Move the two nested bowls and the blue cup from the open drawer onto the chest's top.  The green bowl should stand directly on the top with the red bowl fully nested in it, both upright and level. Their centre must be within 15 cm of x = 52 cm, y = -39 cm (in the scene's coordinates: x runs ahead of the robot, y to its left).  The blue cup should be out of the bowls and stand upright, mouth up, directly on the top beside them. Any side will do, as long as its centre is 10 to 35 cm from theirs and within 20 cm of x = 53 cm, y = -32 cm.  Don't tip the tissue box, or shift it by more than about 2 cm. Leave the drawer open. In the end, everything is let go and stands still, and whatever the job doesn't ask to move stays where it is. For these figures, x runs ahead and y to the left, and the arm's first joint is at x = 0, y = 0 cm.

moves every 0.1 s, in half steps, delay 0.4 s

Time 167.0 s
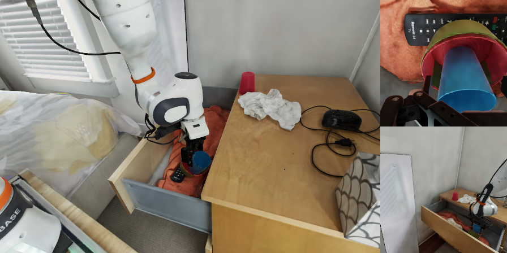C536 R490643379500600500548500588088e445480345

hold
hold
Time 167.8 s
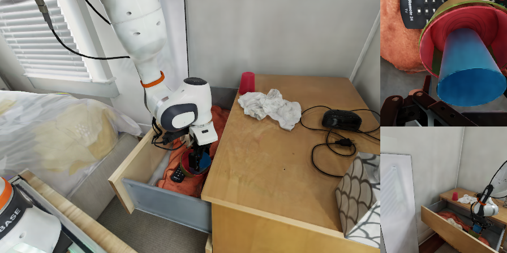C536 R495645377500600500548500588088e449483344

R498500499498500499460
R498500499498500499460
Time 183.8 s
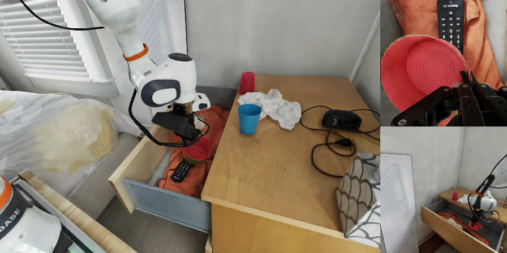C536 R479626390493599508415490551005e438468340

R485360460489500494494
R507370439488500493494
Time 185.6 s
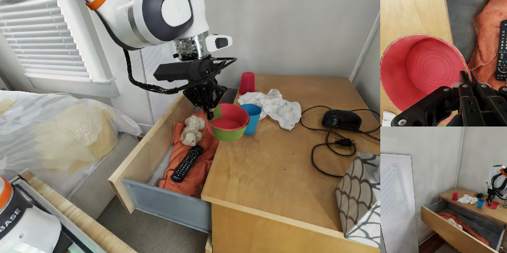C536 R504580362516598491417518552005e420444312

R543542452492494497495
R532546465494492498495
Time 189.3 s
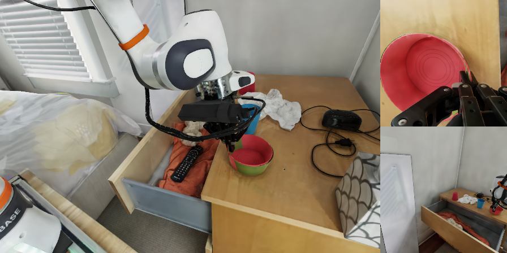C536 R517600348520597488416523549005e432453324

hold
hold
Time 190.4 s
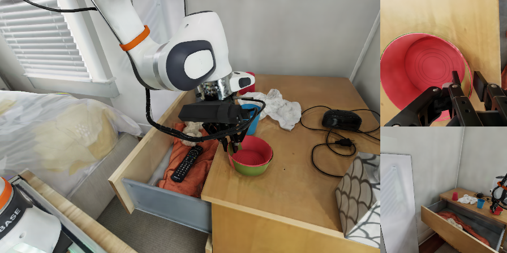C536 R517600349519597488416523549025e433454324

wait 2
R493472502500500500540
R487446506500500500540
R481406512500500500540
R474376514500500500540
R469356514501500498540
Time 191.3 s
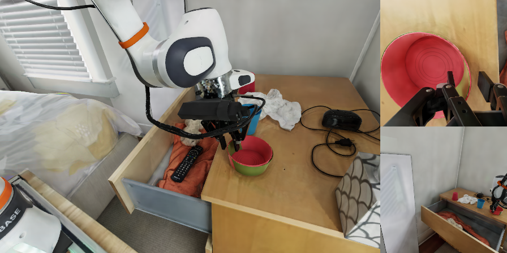C536 R516598349519597487416523549041e431452323

R479436494501504496514
R487476489501504496505
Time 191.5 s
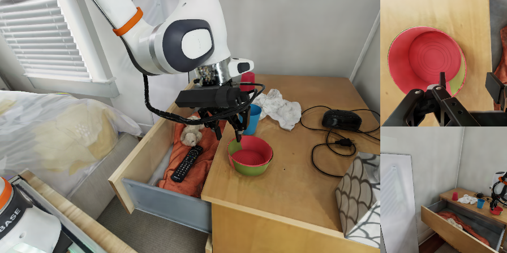C536 R515590351518597487415522548060e427449318

R491500488
R497508490
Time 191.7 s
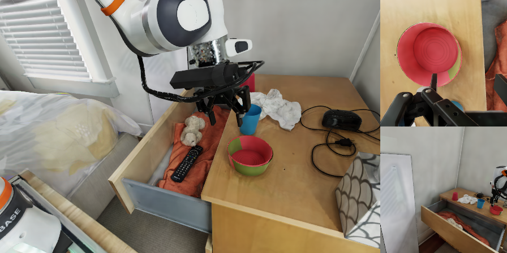C536 R514579353518598488415522548079e422445312

R500506494
R503502497
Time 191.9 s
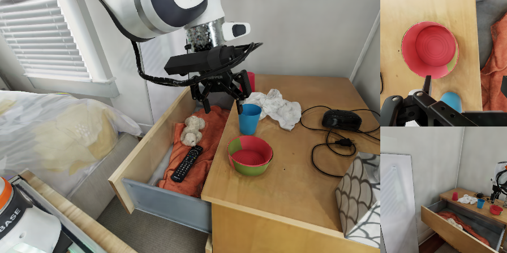C536 R512573353518598489415521548088e419443307

R504500499
R504500501
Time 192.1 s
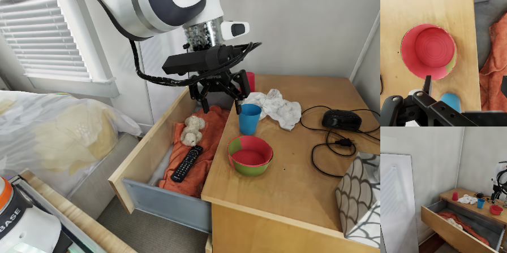C536 R511573353518598489415521548088e419442306

R504500501
R503500503
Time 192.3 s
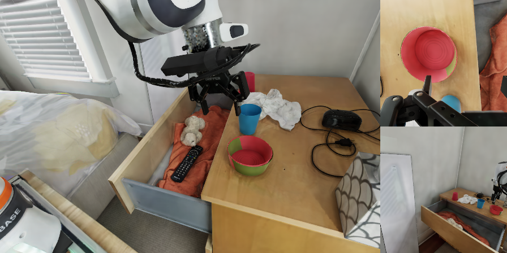C536 R511574352518598488415522549088e419442306

hold
hold
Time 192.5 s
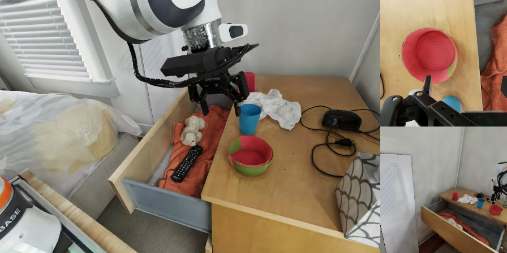C536 R511574352519597487416523549088e419442306

hold
hold
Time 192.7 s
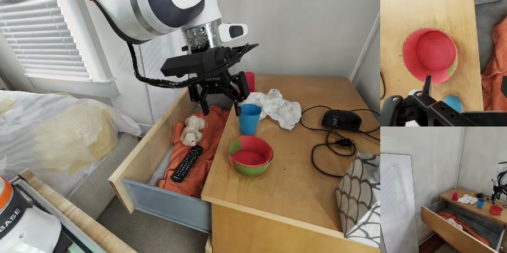C536 R511574352519597487416523549088e419442306

hold
hold
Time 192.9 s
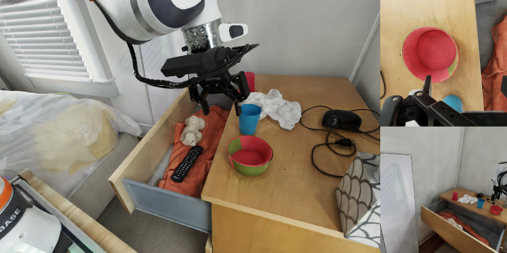C536 R511574352519597488416523549088e419442306

hold
hold
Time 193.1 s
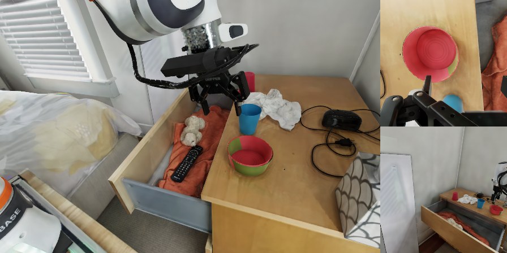C536 R511574352520597488416523549088e419442306

hold
hold
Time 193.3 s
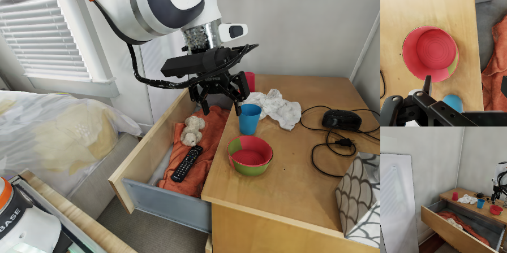C536 R511574352520597488416523549088e419442306

hold
hold
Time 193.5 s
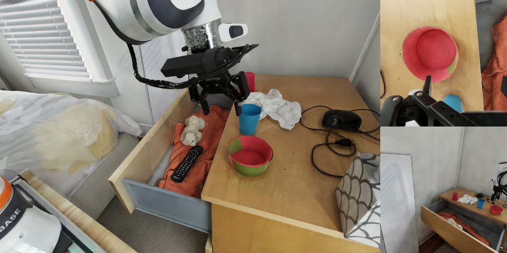C536 R511574352520597488416523549088e419442306

hold
hold
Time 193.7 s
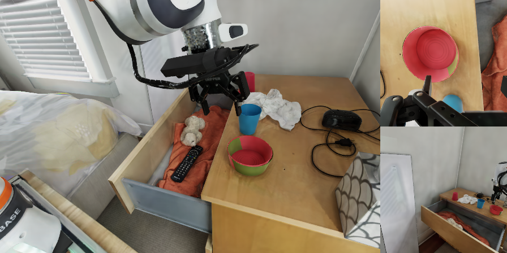C536 R511574352520597488416523549088e419442306

hold
hold
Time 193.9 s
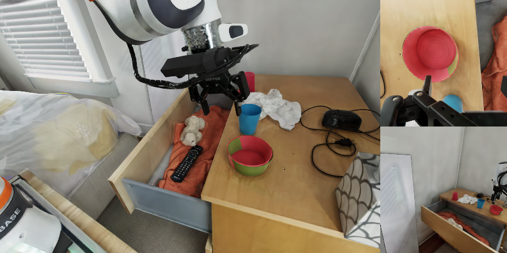C536 R511574352520597488416523549088e419442306

done
